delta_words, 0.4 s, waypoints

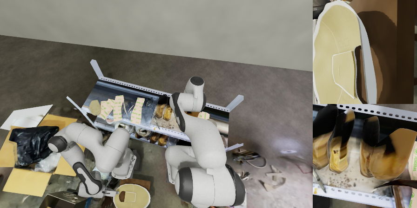R 220 864 445, 1 100 2, 100 -1 -8, 77. L -287 1332 -99, 85 51 -11, -51 86 7, 9. Camera 1527, 2 89 46, 100 -2 0

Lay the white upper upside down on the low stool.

L left 1 down 4 near 4 cw 1 close 4
